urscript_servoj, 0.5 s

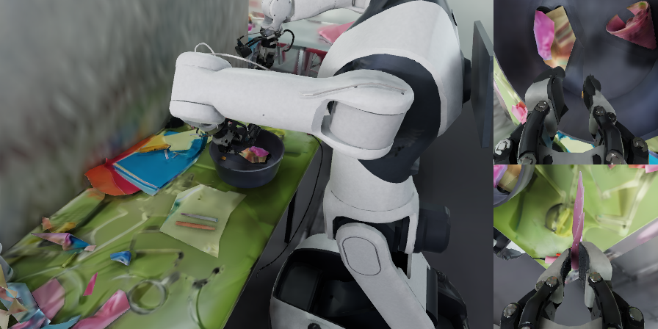R joints 47 -27 -42 -99 15 -18 70, 423 -312 232, 11 21 -97, 73 -67 -7, 8. L joints -14 -74 35 -78 108 -18 44, 382 -15 98, -25 -47 -85, 2 87 -49, 20. Camera -15 737 729, 33 -70 -64, -90 -43 0
servoj([0.8170, -0.4730, -0.7377, -1.7309, 0.2597, -0.3139, 1.2183]) # right
rq_move(238) # right
servoj([-0.2395, -1.2919, 0.6180, -1.3602, 1.8927, -0.3088, 0.7656]) # left
rq_move(213) # left

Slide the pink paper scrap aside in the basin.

rq_move(255) # right
servoj([-0.1980, -1.3542, 0.6078, -1.3029, 1.8822, -0.3165, 0.7508]) # left
rq_move(215) # left
